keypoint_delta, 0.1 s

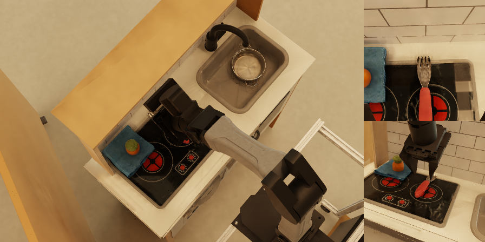R -8 1355 389, -37 87 34, 67 0 74, 45. Camera 1481, 0 96 29, 100 0 0

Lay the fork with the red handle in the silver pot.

R496514506500500501493501495
